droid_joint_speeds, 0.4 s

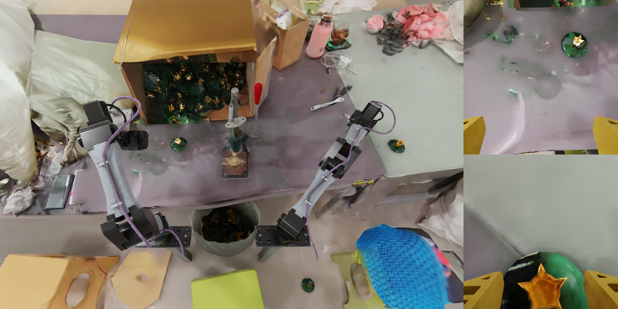R joints -40 163 141 -12 0 1, 553 -693 34, 63 -53 -56, -65 -76 -1, 55. L joints 24 72 84 -73 12 21, 269 312 285, 52 0 -85, 1 -100 0, 75. Camera -192 -19 1002, 49 -2 -87, -1 -100 1

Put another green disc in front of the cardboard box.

[0.00, -0.01, -0.01, 0.01, 0.01, 0.03, 0.41, 0.00, 0.00, 0.00, 0.00, 0.00, 0.00, 0.19]
